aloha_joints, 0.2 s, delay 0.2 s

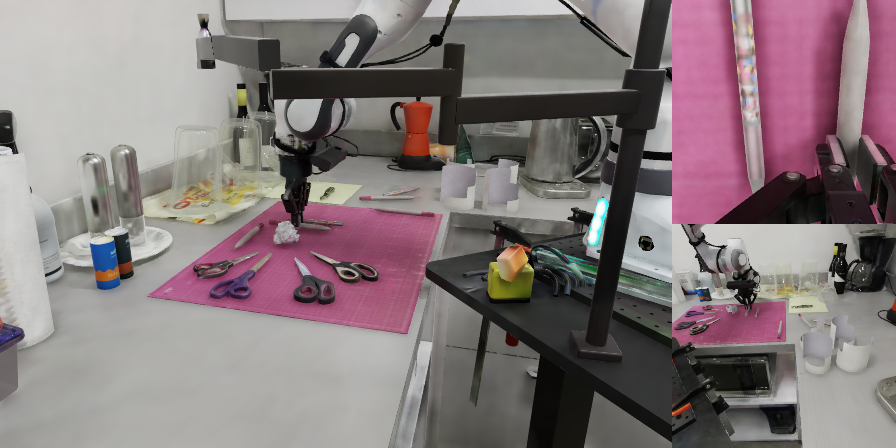R joints 26 54 6 -92 -10 146 -9, 572 358 20, 0 0 -100, -73 69 0, 12. Camera -506 759 413, 86 -40 -33, -42 -91 0
[0.457, 0.946, 0.106, -1.608, -0.178, 2.548, -0.152, 0.14]

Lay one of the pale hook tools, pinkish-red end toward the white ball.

[0.306, 0.683, 0.185, -2.042, -0.304, 2.706, -0.528, 0.00]
